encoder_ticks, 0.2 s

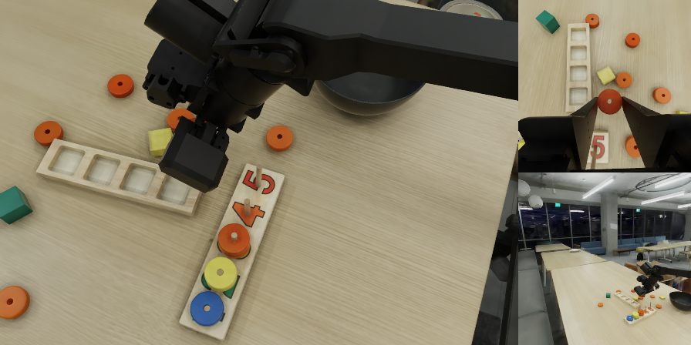R joints -17 139 130 -53 -2 -3, 561 -162 69, 47 -11 -88, -23 -97 0, 33. Camera 456 129 549, 4 -44 -89, -100 -9 -1
1859,3628,3530,1445,2028,2012,33

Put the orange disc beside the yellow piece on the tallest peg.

1872,3591,3487,1451,2028,2012,27
